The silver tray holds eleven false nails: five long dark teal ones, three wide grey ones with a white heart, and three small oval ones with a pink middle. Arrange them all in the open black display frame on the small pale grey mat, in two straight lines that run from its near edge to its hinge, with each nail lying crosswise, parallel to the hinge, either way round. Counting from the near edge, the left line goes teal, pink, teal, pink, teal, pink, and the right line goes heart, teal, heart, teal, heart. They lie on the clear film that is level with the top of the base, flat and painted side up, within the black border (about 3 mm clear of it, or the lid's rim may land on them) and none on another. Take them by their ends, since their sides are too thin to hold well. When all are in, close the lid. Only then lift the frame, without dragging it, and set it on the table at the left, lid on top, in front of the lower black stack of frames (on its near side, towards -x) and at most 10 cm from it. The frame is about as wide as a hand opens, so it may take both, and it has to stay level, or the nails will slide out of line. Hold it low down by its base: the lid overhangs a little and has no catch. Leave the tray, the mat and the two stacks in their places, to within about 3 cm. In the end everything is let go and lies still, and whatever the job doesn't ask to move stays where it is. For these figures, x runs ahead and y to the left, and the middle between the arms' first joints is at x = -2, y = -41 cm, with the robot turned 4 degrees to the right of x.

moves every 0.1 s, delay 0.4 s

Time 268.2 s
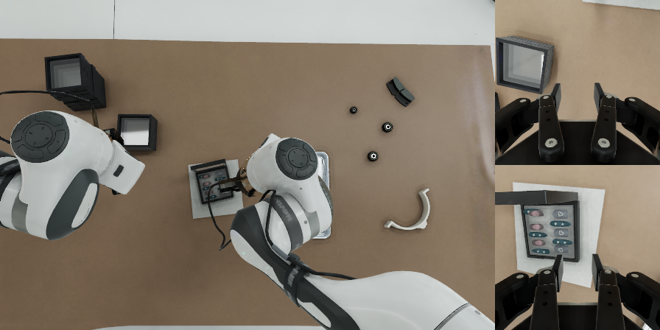C581 R496710271476597500595524521034e577595187 L430691282497600504521505402045e403586170

R470505515518500495500 L500499493499499497500
R470508516519500496500 L500499494499499497500
R470513517519500497500 L500499494499499497500
R471516517519499499500 L499499494
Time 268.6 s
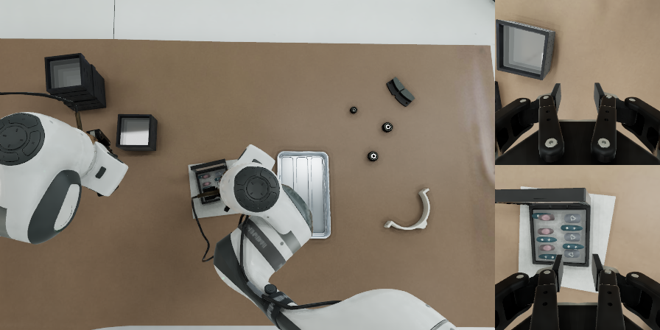C581 R490709271486598513597511524034e573595185 L426691281497600505521505402045e402585168

R476515515515499500500 L499499496
R479515514514499501500 L499499497
R482514514514499501500
R484512512513500502500
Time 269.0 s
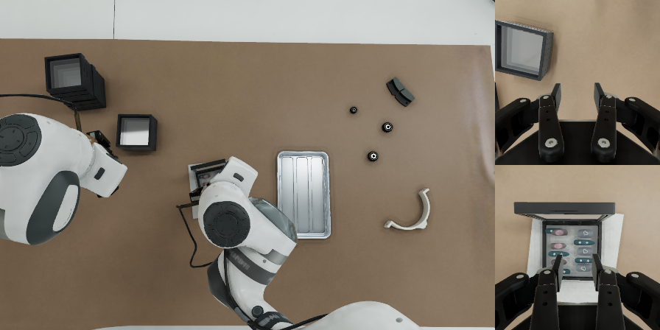C581 R483709273490595530597503524034e569596183 L426691280499600504522504402045e402585167

R485513510512499502500
R486513508512499502500
R487513507511499502500
R487513506510499503500
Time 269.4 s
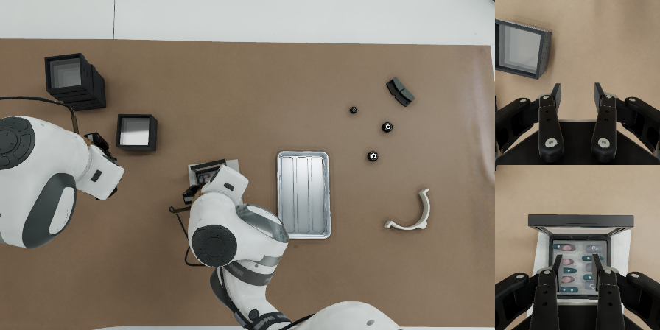C581 R480711276490590541597500523034e565598182 L426690279500600504522504403045e402585166

R487513506510499503500
R488512505508498503500
R489511503507498502500
R490510501505497501500
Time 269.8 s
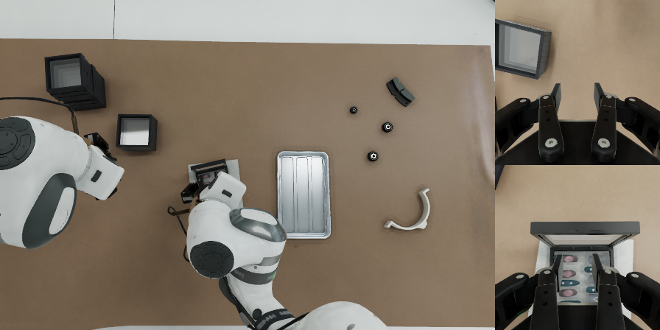C581 R479713278489586550598500521034e561600181 L426690279500600504522504403044e402585166

R490508501504497501500
R490507500503497501500
R490507500502497501500
R491507500502497501500
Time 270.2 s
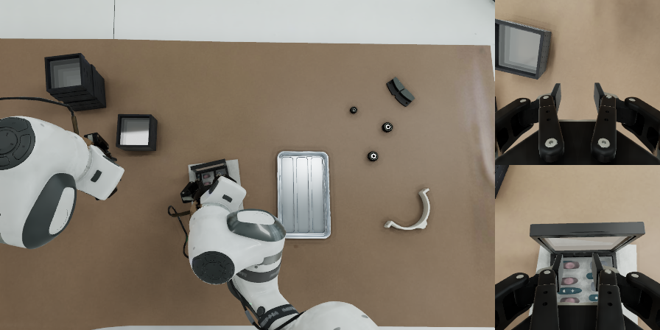C581 R478714280488583555598500520034e559601180 L426690279500600504522504403044e402585166

R492507500
R494506501
R495503502
R496499503
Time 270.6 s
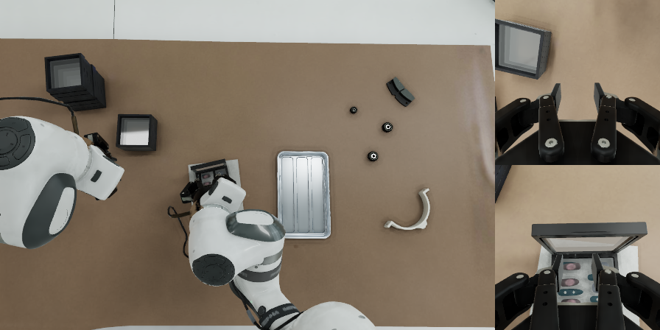C581 R477715280487582556598501521034e558601180 L426690279500600504522504403044e402585166

R497497504
R498497503
R499498502
hold
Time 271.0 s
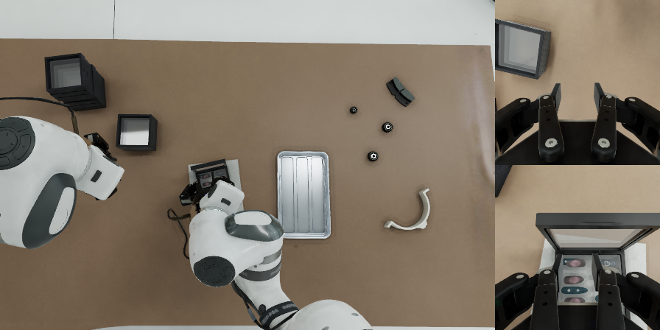C581 R476717279486582556597501523034e557602181 L426690279500600504522504403044e402585166

hold
hold
hold
hold
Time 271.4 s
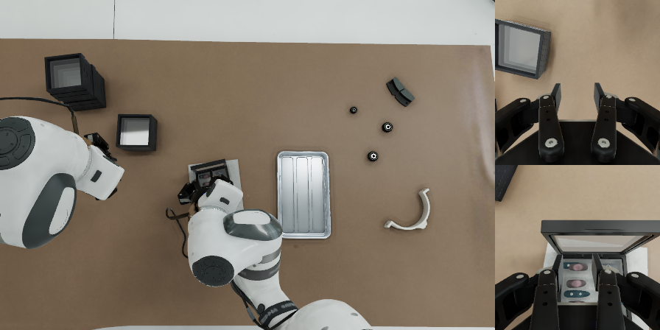C581 R476716280486581557597501523034e557602181 L426690279500600504522504403044e402585166

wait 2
R501500500
R501501500
R501501501
R501502501
R500503502
R500504502
R500504503
R500504503
R500503503
R500502503
R500501503
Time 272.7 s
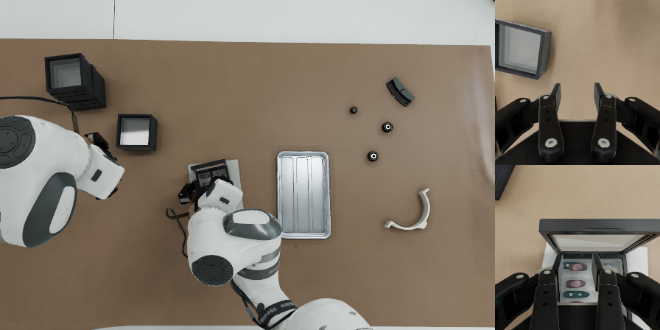C581 R476717280486581557597500523034e556603181 L426690279500600504522504403044e402585166

R500501503
hold
hold
hold
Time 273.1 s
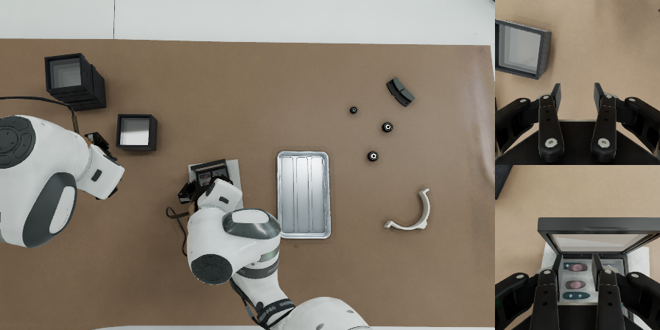C581 R476718280487581557597500523034e556603181 L426690279500600504522504403044e402585166

hold
hold
hold
hold
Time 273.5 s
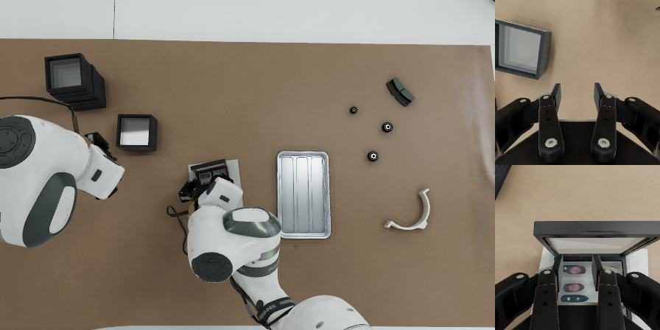C581 R476718281487581557597500522034e556604181 L426690279500600504522504403044e402585166

hold
hold
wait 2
R500501500
R500502500
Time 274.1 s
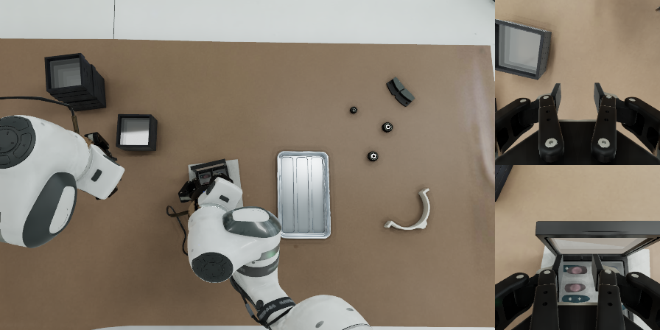C581 R476718281486581557597501523034e556604182 L426690279500600504522504403044e402585166

R500503500
R500504500
R500505500
R500504500
R499504500
R499503501
R500503501
R500503501
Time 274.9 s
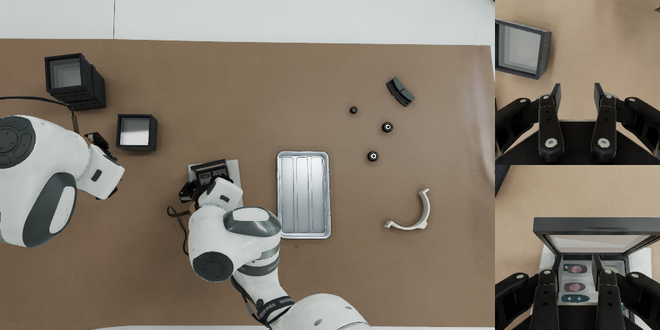C581 R476719281486581556597501523034e555604182 L426690279500600504522504403044e402585166

R500502502
R500502502
R500501502
R500500502
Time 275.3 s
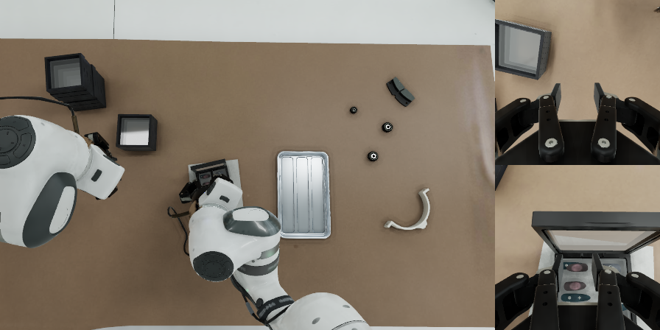C581 R476720280486582556597500524034e555605182 L426690279500600504522504403044e402585166

R500500502
R500499502
R500499502
hold
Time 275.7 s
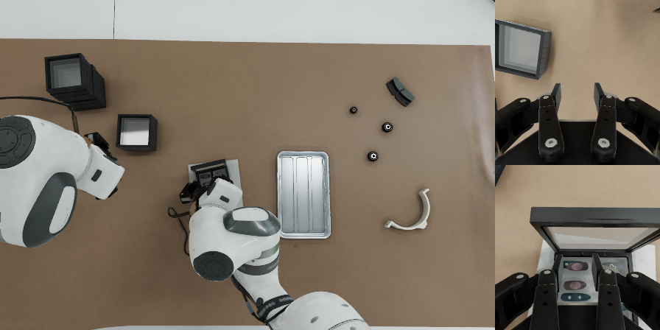C581 R476721280486582556597500524034e555605182 L426690279500600504522504403044e402585166

hold
hold
hold
hold
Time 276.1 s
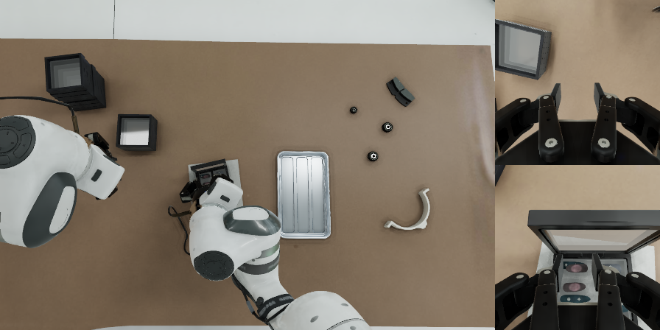C581 R476721281486581557597501523034e555605182 L426690279500600504522504403044e402585166

hold
hold
hold
hold
R500500500500500500481
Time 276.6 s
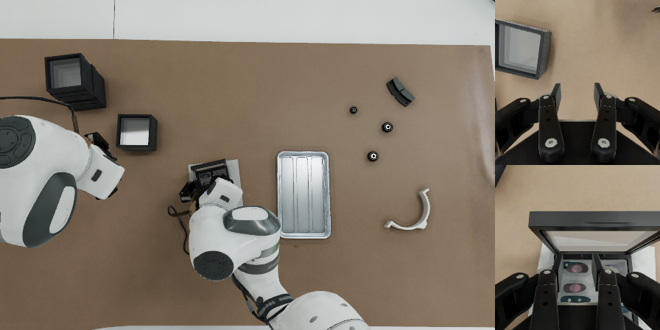C581 R476721281486581557597501523034e554605182 L426690279500600504522504403044e402585166

R500500500500500500481
R500500500500500500481
R500500500500500500494
R500500500500500500494
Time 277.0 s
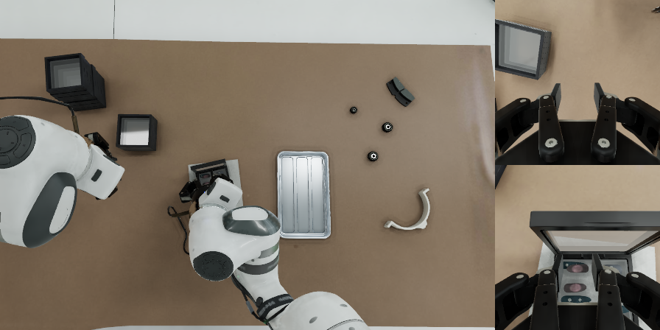C581 R476721281486581557597501523034e554605182 L426690279500600504522504403044e402585166

R500500500500500500494
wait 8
R500500499500500500479
R501499499
R501498498
R501496497
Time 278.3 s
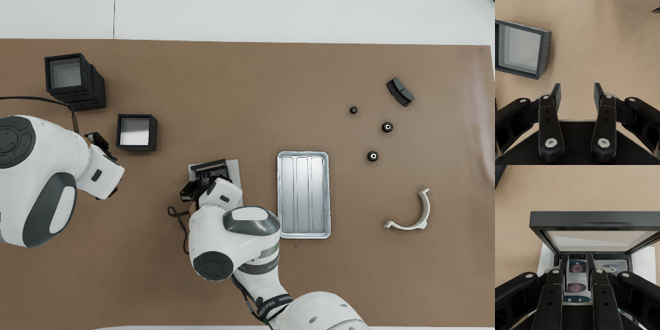C581 R476721281486581557597501523021e554605182 L426690279500600504522504403044e402585166

R501494496
R502492495
R503488495
R504485495
R505481494
R506479493
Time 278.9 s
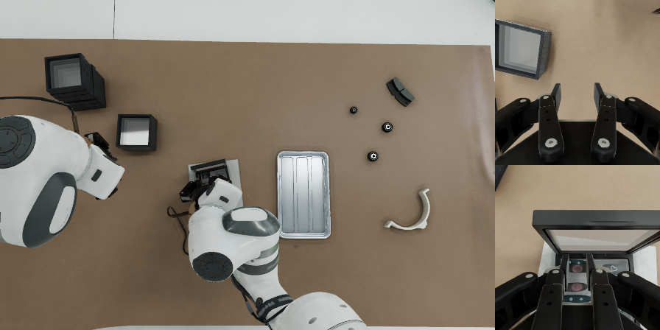C581 R475721280486581557597501523021e554605182 L426690279500600504522504403044e402585166

R508479492
R510481491499499498490
R514484489498497497490
R518486487497495497490
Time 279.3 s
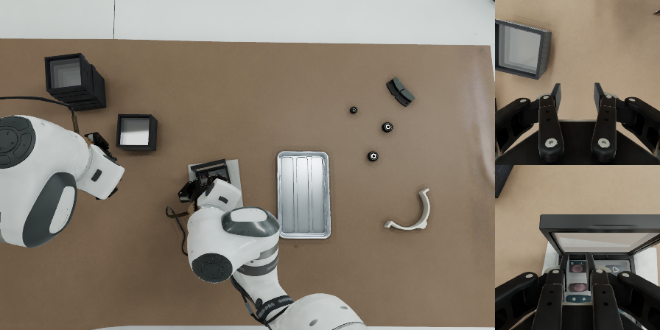C581 R474718281485581557597502523021e555604182 L426690279500600504522504403044e402585166

R524488485496493497490
R528489484494491497490
R531490482492488497490
R533490480490487497490
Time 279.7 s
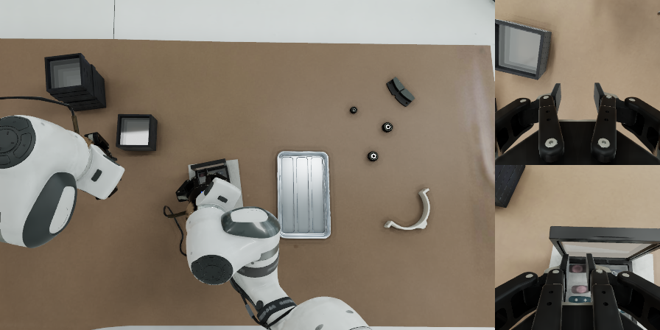C581 R474715281484580558597502525021e557603181 L426690279500600504522504403044e402585166

R536491479488484496490
R537492479486482495490
R539492479484481494490
R541493479483480492490
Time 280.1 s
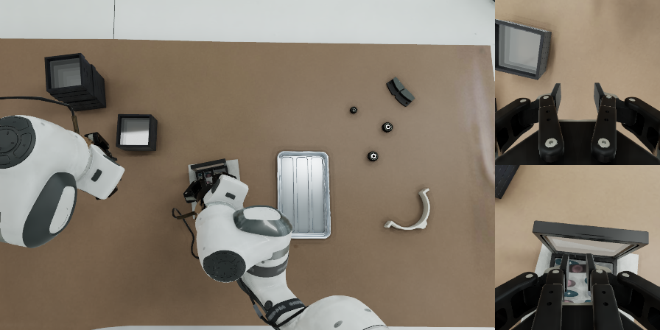C581 R480714280482583553594499533021e562600182 L426690279500600504522504403044e402585166

R541494479483479490490
R539494478484479489490
R537495479485478489490
R534494481486478490490
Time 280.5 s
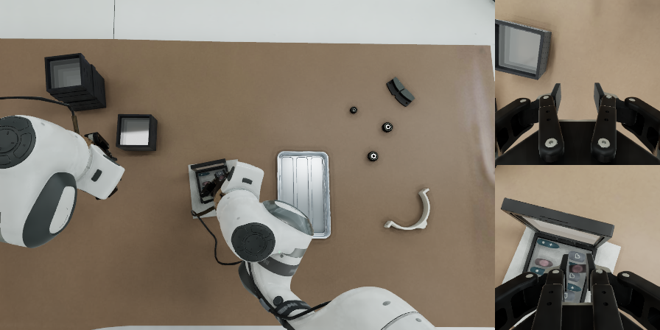C581 R489714279479590538588500548021e571597186 L426690279500600504522504403044e402585166

R532493483489478492490
R531493485491478494490
R531493485493478497490
R531492484495478499490
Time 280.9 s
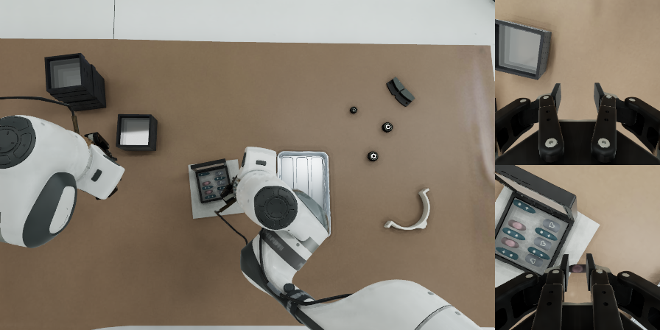C581 R501714277485597521576498565021e578595187 L426690279500600504522504403044e402585166

R532492483497478502490
R535492481499478504490
R537492479501478506490
R537491479503478509490
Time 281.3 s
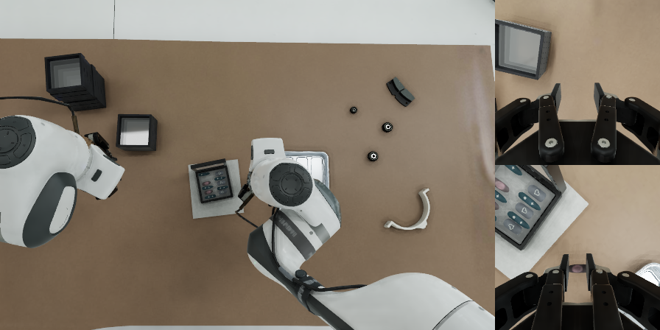C581 R510715278487598513562498579021e582594188 L426690279500600504522504403044e402585166

R538491479504478510490
R539492479504478511490
R538493479504479510490
R536493480504480510490
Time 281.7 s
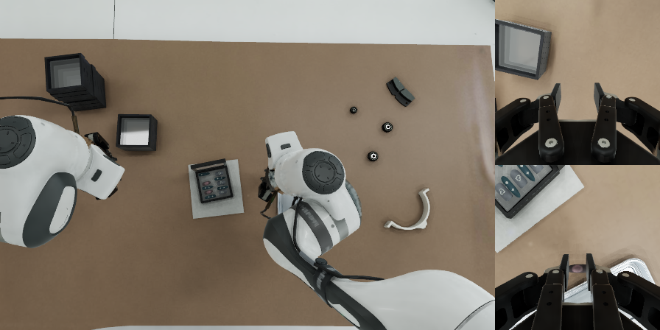C581 R519714279479597510545501589021e587592186 L426690279500600504522504403044e402585166

R532495481503481508490
R528497480502482506490
R522500479501484504490
R517502479500485503490
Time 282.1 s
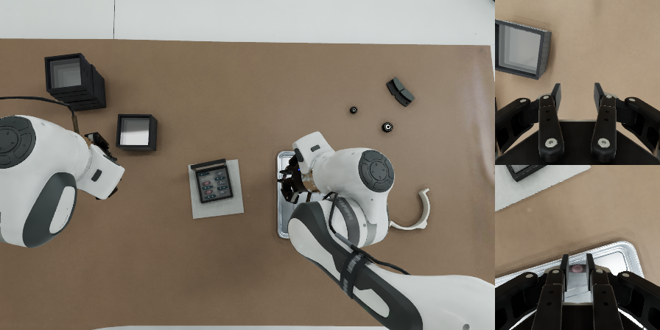C581 R530714278466594508526502597021e592589184 L426690279500600504522504402044e402585166

R512505479499488502490
R508506480499490502490
R505507481499492502490
R502508483499493503490
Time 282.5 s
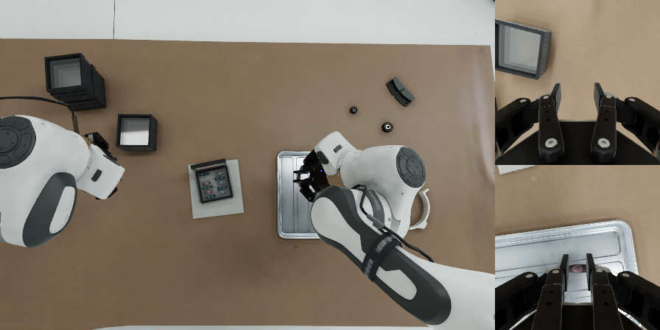C581 R539715278462592505512500599021e595589183 L426690279500600504522504402044e402585166

R500509484499495503490
R499510486499495503490
R498510487499496503490
R498510489499496503490
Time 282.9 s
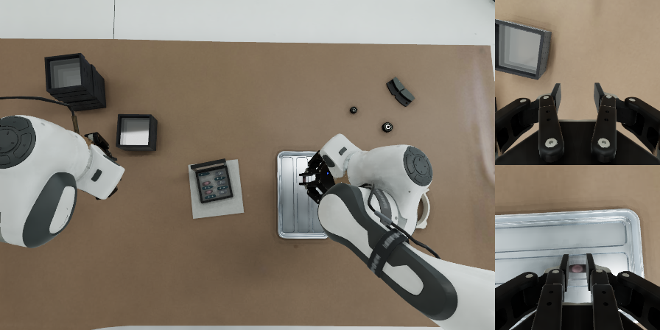C581 R542717276462592503505499600021e595589183 L426690279500600504522504402044e402585166

R498507490500497503490
R498504491500497502490
R497502492500497502490
R497500492500497502490
